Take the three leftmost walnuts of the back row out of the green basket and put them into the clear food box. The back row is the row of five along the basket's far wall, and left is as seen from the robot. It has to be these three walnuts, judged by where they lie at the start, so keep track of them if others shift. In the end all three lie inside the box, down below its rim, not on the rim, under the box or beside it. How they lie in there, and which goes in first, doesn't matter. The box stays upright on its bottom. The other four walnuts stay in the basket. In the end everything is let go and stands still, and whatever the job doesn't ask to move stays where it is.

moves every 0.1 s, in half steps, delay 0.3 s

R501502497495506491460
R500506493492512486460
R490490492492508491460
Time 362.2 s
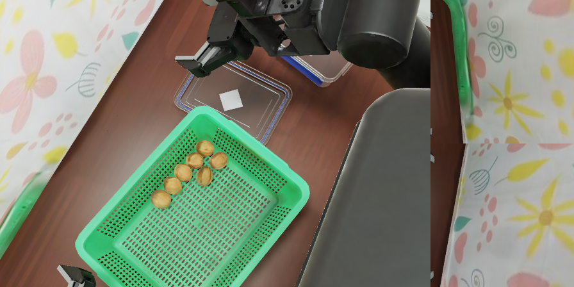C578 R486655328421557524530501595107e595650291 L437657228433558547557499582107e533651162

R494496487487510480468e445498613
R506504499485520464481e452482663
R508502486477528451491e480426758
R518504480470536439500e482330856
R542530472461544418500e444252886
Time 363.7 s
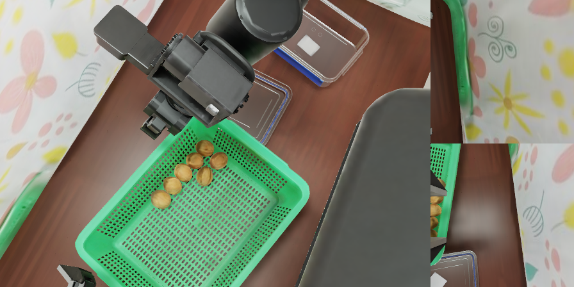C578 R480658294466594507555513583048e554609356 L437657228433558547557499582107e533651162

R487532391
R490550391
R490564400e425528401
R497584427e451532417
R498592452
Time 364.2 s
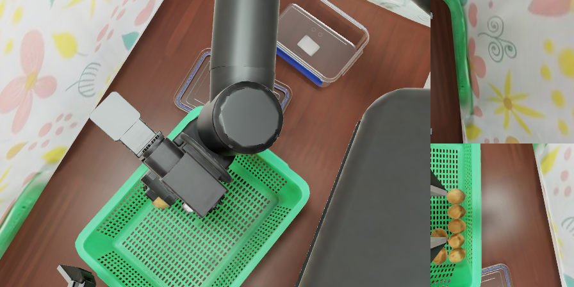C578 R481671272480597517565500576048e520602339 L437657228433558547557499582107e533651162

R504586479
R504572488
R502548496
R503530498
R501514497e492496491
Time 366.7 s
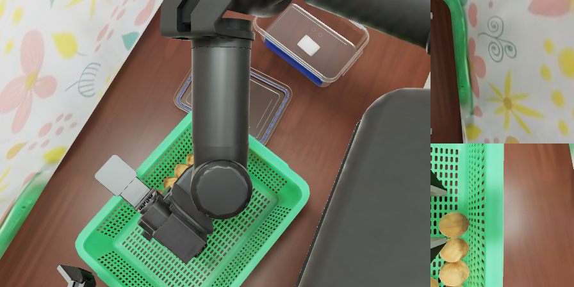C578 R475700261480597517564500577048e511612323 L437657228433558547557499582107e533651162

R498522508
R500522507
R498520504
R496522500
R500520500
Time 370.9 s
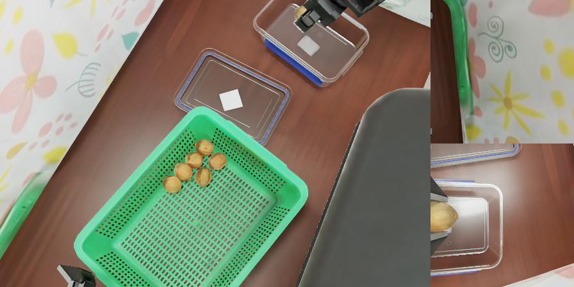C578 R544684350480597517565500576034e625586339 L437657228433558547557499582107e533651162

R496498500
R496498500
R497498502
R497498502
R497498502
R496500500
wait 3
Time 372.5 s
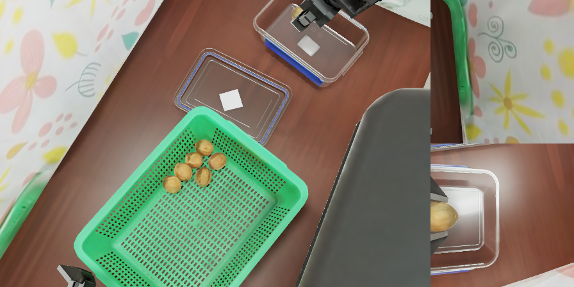C578 R543692354480596518565500576033e621587343 L437657228433558547557499582107e533651162

R497536507
R502524503
R503510501499500498515
R503502501499500498515
R500500500498500501512
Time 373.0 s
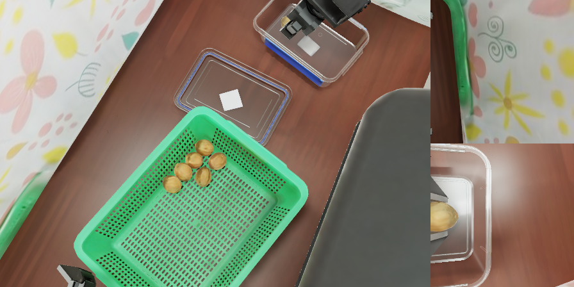C578 R540705357480596517565500576033e609588352 L437657228433558547557499582107e533651162

hold
Re495494503
Re495494503
hold
hold
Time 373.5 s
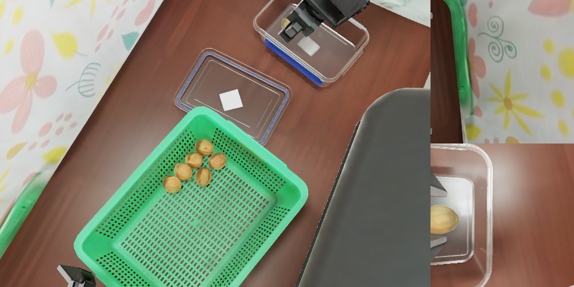C578 R540706357480597517565500576047e608588353 L437657228433558547557499582107e533651162

hold
hold
hold
hold
hold
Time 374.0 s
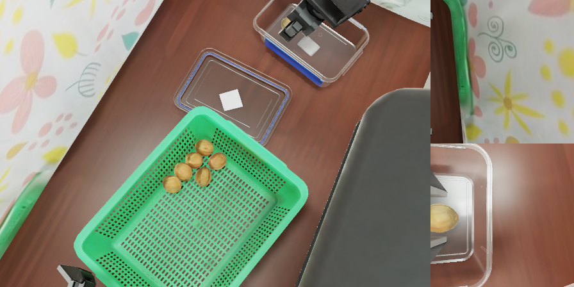C578 R541706357480597517565500576047e607587353 L437657228433558547557499582107e533651162

R505476497
R509454492
R510424487
R510402482
R492398456
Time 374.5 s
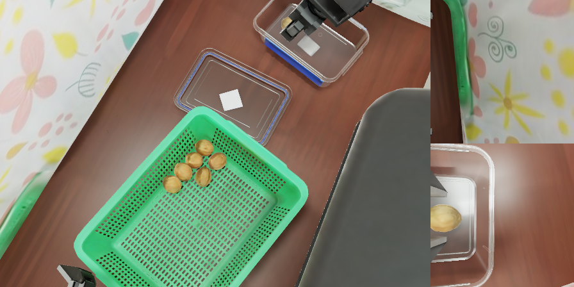C578 R541705356481597516565500576047e609587352 L437657228433558547557499582107e533651162

R473404432e523482481
R447438406e477488524
R432470396
R425488382
R425492382
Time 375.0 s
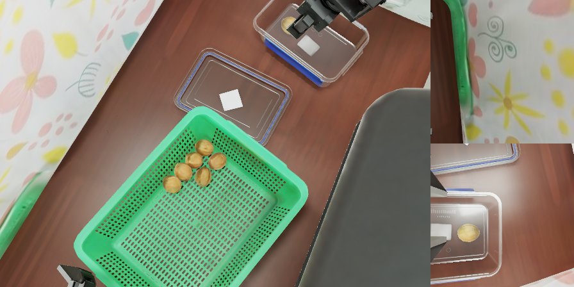C578 R539682345480596517566500575047e619585344 L437657228433558547557499582107e533651162

R426492383
R426492383499494498500
R428492382499494498500
R428492382499494498500e313554493
R426498383e331566465
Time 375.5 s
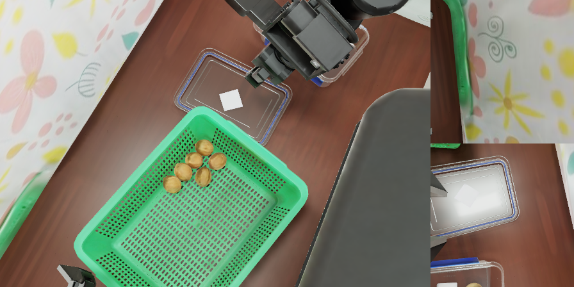C578 R519677319480596518567500574047e588587359 L437657228433558547557499582107e533651162

R424506384
R429528389
R432546394
R442568402
R446578409e415548407
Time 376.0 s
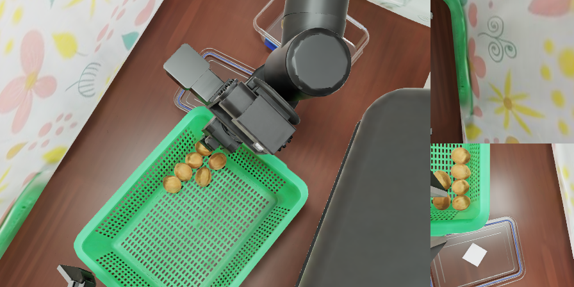C578 R502677294481596518565499576047e545598357 L437657228433558547557499582107e533651162

R459570426e432532420
R468556444
R479538466
R489526478
R494510490
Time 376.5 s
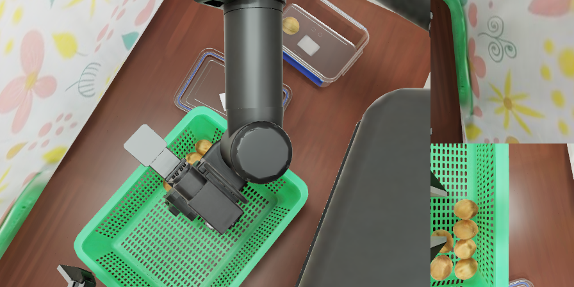C578 R486693269480596517565500576047e520612334 L437657228433558547557499582107e533651162

R500504496e490492495
Re491488496
hold
hold
hold
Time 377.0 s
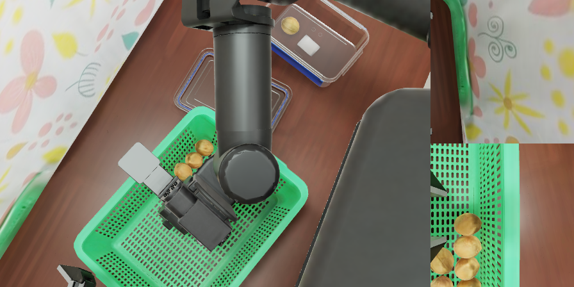C578 R484698265480597517565500576047e517614328 L437657228433558547557499582107e533651162

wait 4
R496502505
R490504511
R486506516
R484506519
R485508518e494484506
R485510518e493484504
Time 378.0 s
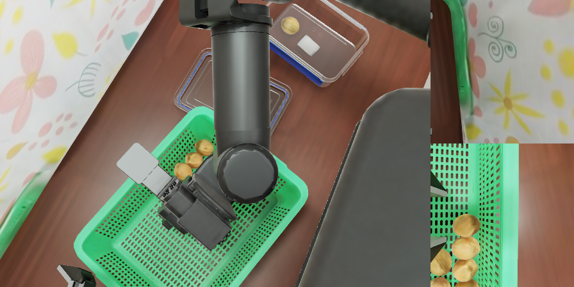C578 R483698265480597517564500577047e516613328 L437657228433558547557499582107e533651162

R486510516
R489514509
R494518506
R497520507
R499520503
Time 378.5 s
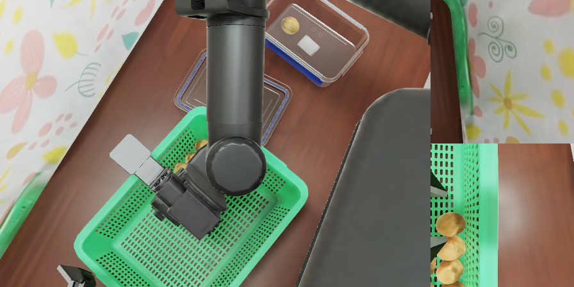C578 R480700269480596517565500576047e515611329 L437657228433558547557499582107e533651162

R497520502
R497520499
R497520499
R498516501
R498514501
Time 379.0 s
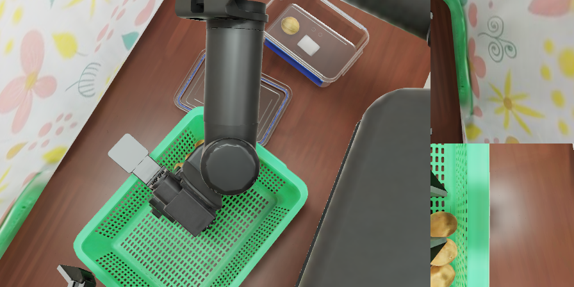C578 R478704270480596517565500576047e516613329 L437657228433558547557499582107e533651162

R500508500499500498464
R502504499499500498464
R500500500500500500475
R501500502500500500480
R501500502500500500480
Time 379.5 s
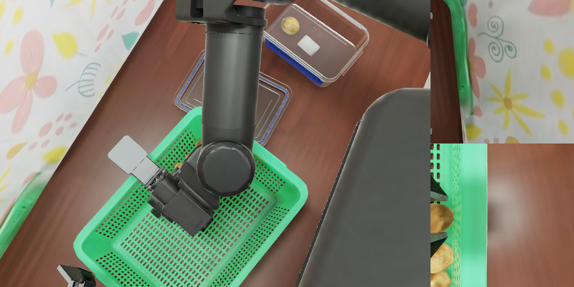C578 R478707270480597517565500576035e516614328 L437657228433558547557499582107e533651162

R501500502500500500480
R505480497
R509458495
R518430506
R528414518
R543412544
R553416564
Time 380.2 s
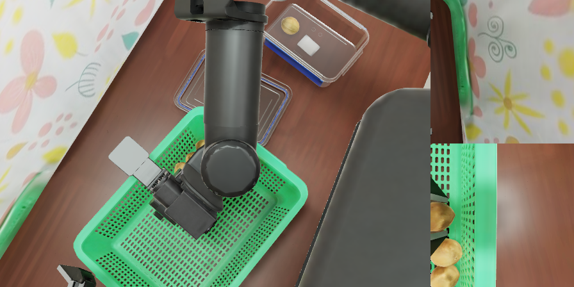C578 R480702269481597517564499577033e516611330 L437657228433558547557499582107e533651162

R564428581
R567434583
R575452588e584428575
R580466589e604432570
R585486593
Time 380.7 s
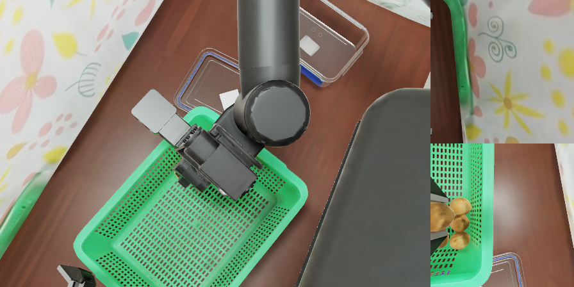C578 R491683280480597517564500577033e524600344 L437657228433558547557499582107e533651162

R590500593
R593508593
R591508592
R589508591e786524458
R586506590498506501490e811568387
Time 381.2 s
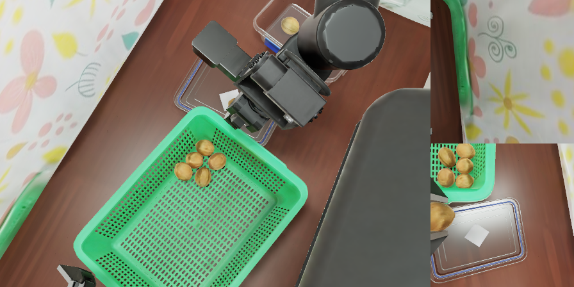C578 R511677302479596516563500577033e553586361 L437657228433558547557499582107e533651162

R585508600499508503490e764558350
R593508610502508503490e694520350
R600510613504508500490e628482379
R597512605503506498490
R571520581
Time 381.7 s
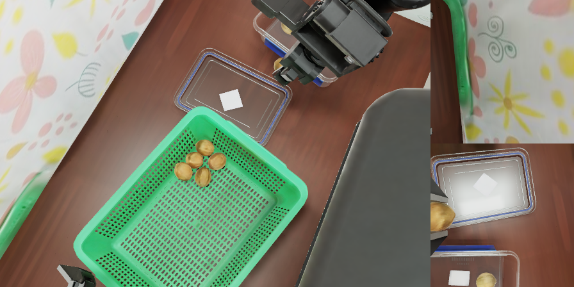C578 R534679324479597515562502578033e615590347 L437657228433558547557499582107e533651162

R554528565502506496490
R529528536
R513524520
R503514505e495494510
R498504501e495492508
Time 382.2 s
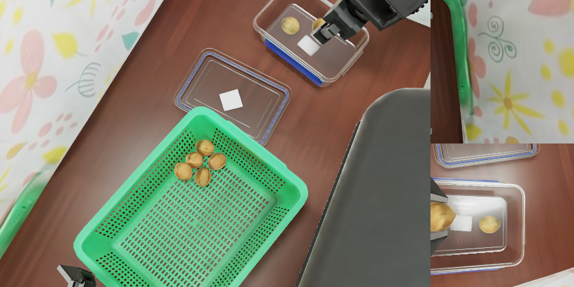C578 R552684344480597517564500576032e633587329 L437657228433558547557499582107e533651162

hold
hold
hold
hold
R494522506
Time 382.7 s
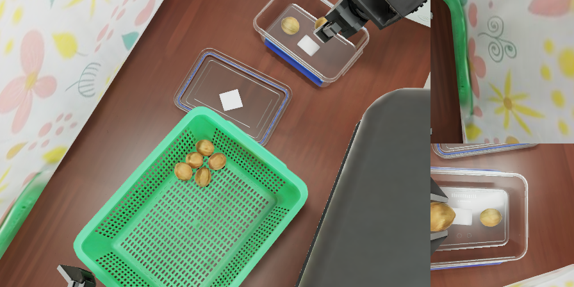C578 R553687346481597517565500576032e632586330 L437657228433558547557499582107e533651162

R489546509
R489568509
R489576509
R493566507
R494554506
R496536505e468502532
R497522502e475496525
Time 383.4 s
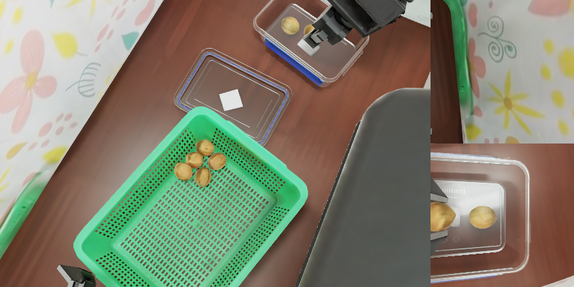C578 R550698348480596517565500576032e626590337 L437657228433558547557499582107e533651162

R502512499499498498516
R505504497499500498516
R502500499500500500513
hold
hold
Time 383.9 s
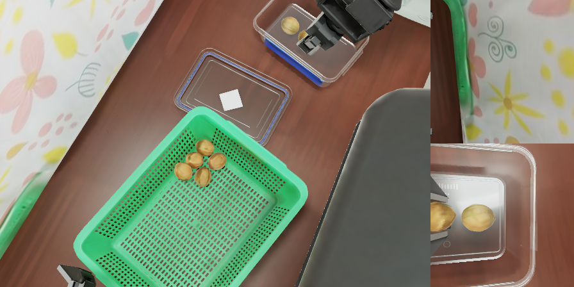C578 R549706350480597517565500576039e619591344 L437657228433558547557499582107e533651162

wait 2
R504480495
R509458492
R513428490
R516408483
R496402463
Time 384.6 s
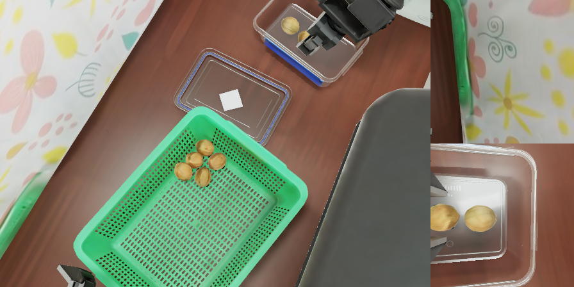C578 R550704349481597517564500577047e621590342 L437657228433558547557499582107e533651162

R475404445
R443434422e482488525
R423466413e443502568
R417486399
R416490397
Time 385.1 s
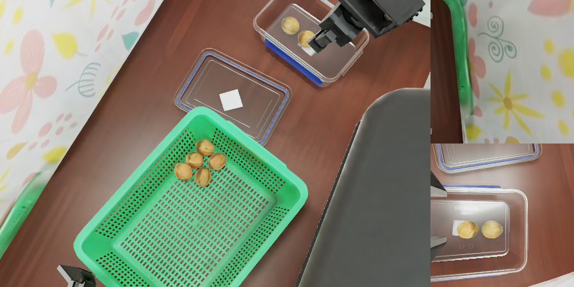C578 R550684341481597517565500576047e631585332 L437657228433558547557499582107e533651162

R416492397
R418492398
R422492400499494498500
R423494397499494498500e276538506
R420496397497494499500e315558473
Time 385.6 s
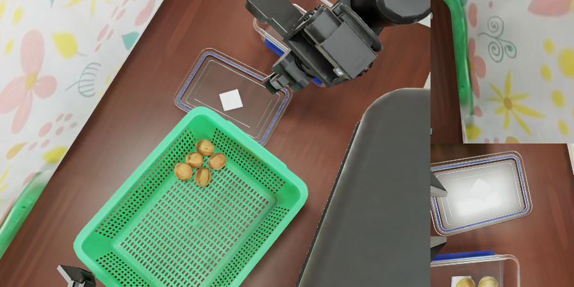C578 R526678317480596518567500574047e596588356 L437657228433558547557499582107e533651162

R416498397
R416516401
R417536403
R433564417
R442582425
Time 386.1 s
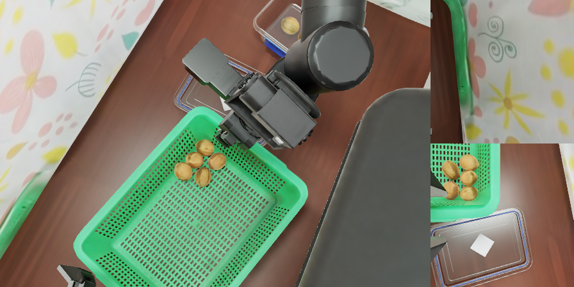C578 R509676295481597517565499576047e547594358 L437657228433558547557499582107e533651162

R460578442e437542428
R469564453e448526438
R479542473
R488528484
R496514493
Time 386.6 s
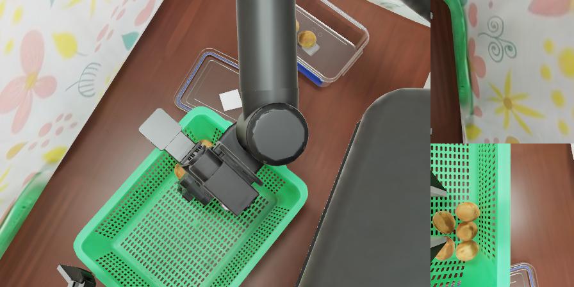C578 R492693275480597516565501576047e522608339 L437657228433558547557499582107e533651162

R498506497
hold
hold
hold
hold
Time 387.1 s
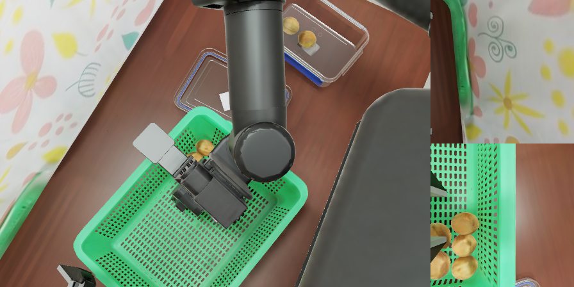C578 R489698272480597517565500576047e519610334 L437657228433558547557499582107e533651162

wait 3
R495502503
R491506508
R487506513
R487506517
R485506518e492484502
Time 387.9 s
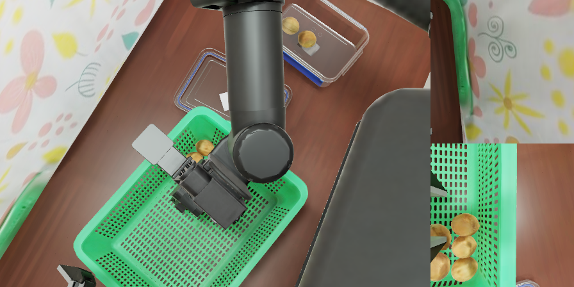C578 R489698272480597516564500577047e519610334 L437657228433558547557499582107e533651162

R485508518e490484499
R488510515
R492514510
R495516508
R497518507
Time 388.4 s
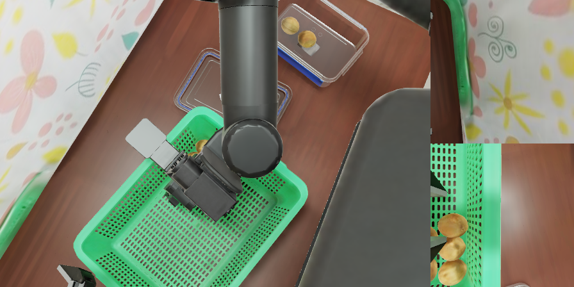C578 R486700274480597516565501576047e518609335 L437657228433558547557499582107e533651162

R498518504
R497518502
R497518502
R497518502
R498514501
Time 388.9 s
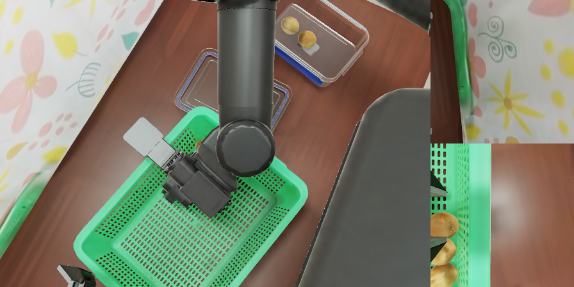C578 R484704276480597516565501576047e518610334 L437657228433558547557499582107e533651162

R501512502
R501506502502500499464
R501502502502500499464
R500500500500500500475
R501500502500500500481
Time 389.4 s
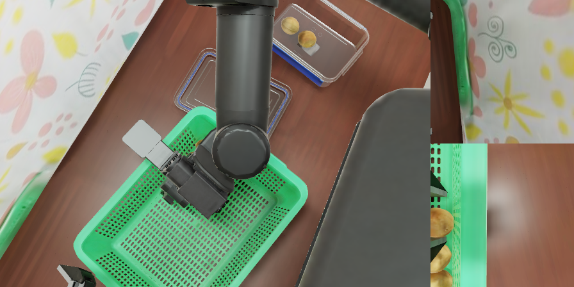C578 R483707276480597516565500576042e518611333 L437657228433558547557499582107e533651162

R501500502500500500481
R501500502500500500481
R506478499
R511454495
R519424505
R527406514
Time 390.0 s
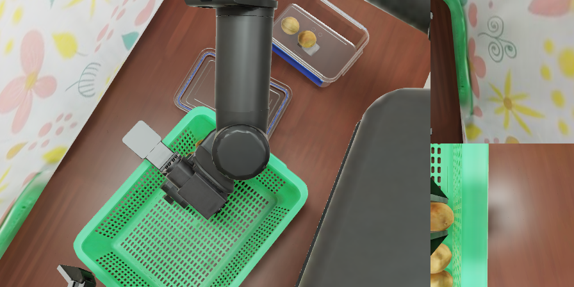C578 R483707276480597517565500576031e518611333 L437657228433558547557499582107e533651162

R544400537
R555400555
R574418572
R583436578
R598468583
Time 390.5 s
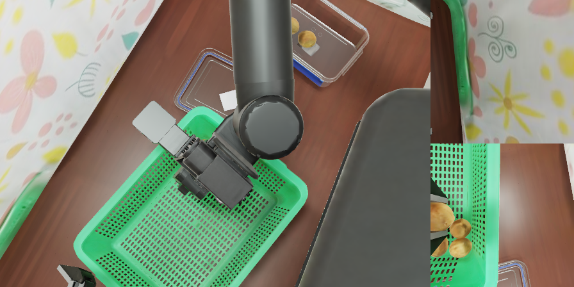C578 R492687280481597516564500577031e523600342 L437657228433558547557499582107e533651162

R603490584e626452564
R610504587e655456553
R610508587
R609508586
R606508585e926578361
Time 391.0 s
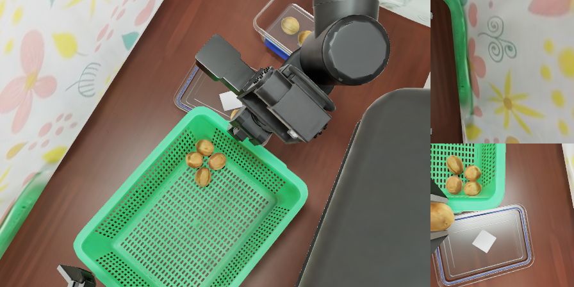C578 R512677297479596516564501577031e545588359 L437657228433558547557499582107e533651162

R597506581499506503490e892576297
R620508619507508503490e829520268
R665516654513512494490e752452272
R688520661513512487490e666408309
R647522621509510488490e574424391
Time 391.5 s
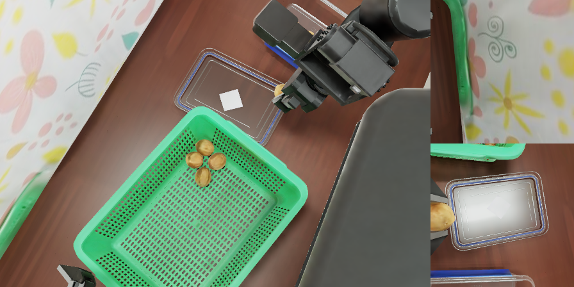C578 R533678311475596510560507579031e606588352 L437657228433558547557499582107e533651162

R584526575506506494490
R537526538
R517524520
R504514507
R498504504
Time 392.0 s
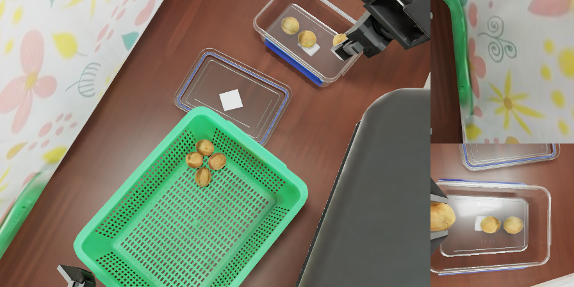C578 R561684337479596516564501577031e638579321 L437657228433558547557499582107e533651162

hold
hold
R494524506
R490548511
R487568510
R486574511
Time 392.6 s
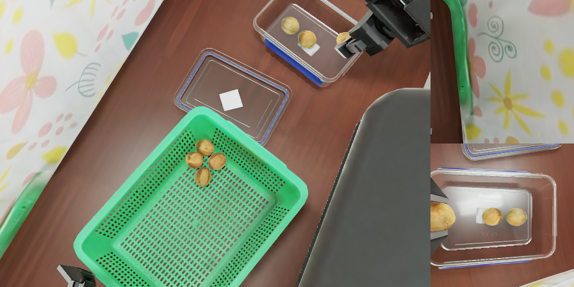C578 R563687338480597517565500576031e638579321 L437657228433558547557499582107e533651162

R487566510
R489554509e467524541
R493534507e475514532
R497522502
R498510501500500500517
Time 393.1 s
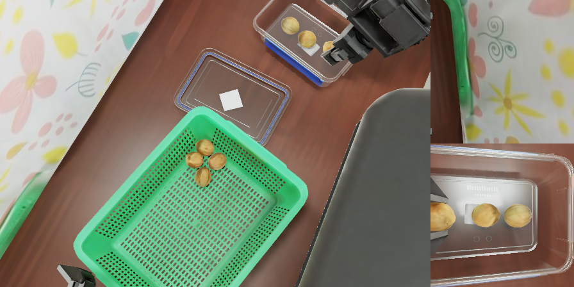C578 R560703341480596517565500576031e631589330 L437657228433558547557499582107e533651162

R497502502500500500517
R498498501500500500514
hold
hold
hold
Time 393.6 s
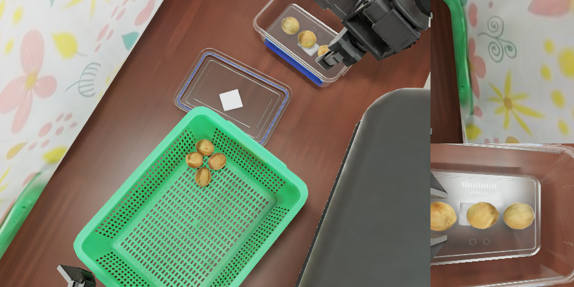C578 R559707342480597517565500576045e628590334 L437657228433558547557499582107e533651162

hold
R503482498
R507464493
R513440490
R516424488
R508414483
R504414479
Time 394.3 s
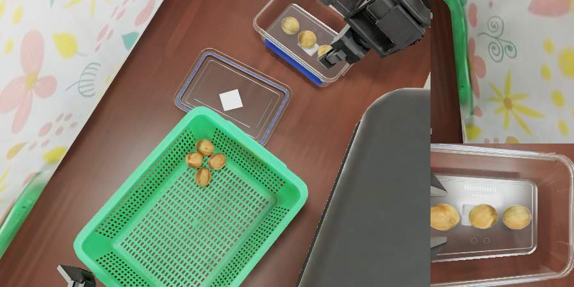C578 R560702341480597516564500576047e630587332 L437657228433558547557499582107e533651162

R494422478e515450472
R492432479e508456479
R493450485
R496466490
R499484498
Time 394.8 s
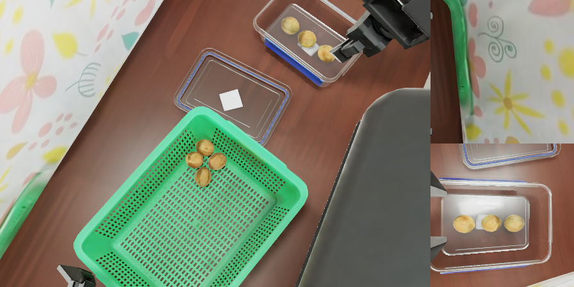C578 R560682335480597516565501576047e637576323 L437657228433558547557499582107e533651162

R500494500
hold
hold
hold
hold
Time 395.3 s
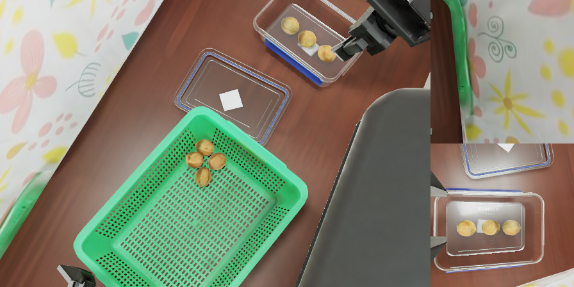C578 R559676333480597517565500576047e637573321 L437657228433558547557499582107e533651162

hold
hold
hold
hold
hold
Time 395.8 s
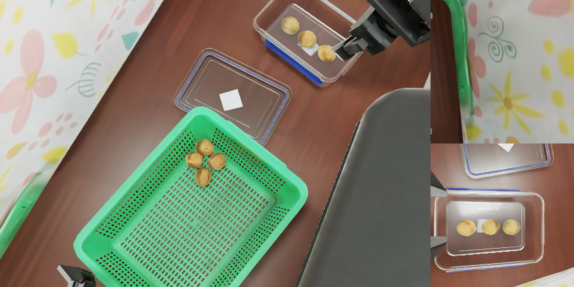C578 R559676333480597517565500576047e637573321 L437657228433558547557499582107e533651162

hold
hold
hold
hold
hold
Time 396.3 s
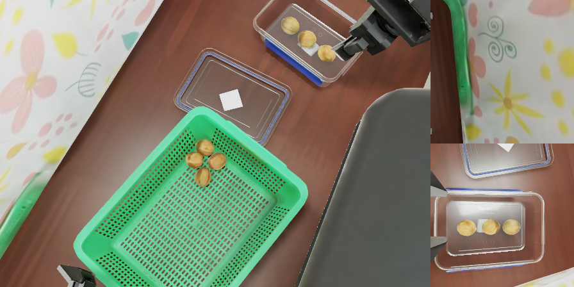C578 R559676334480597517565500576047e638573321 L437657228433558547557499582107e533651162

done
